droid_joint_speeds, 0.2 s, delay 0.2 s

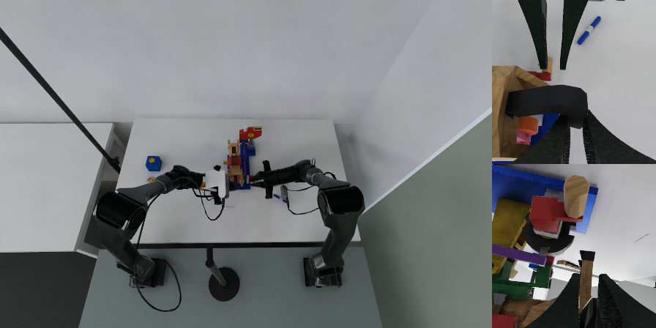R joints 10 108 -52 72 55 36, 308 -72 90, 8 80 -60, -97 -6 -21, 18. L joints -26 100 -50 99 -43 -52, 281 5 102, 14 -76 -64, -99 -7 -13, 14. Camera -120 -36 980, 50 -1 -87, 0 -100 1

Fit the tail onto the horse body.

[0.00, 0.00, 0.00, 0.00, 0.00, 0.00, 0.83, 0.00, 0.02, -0.02, 0.01, -0.01, 0.00, 0.71]
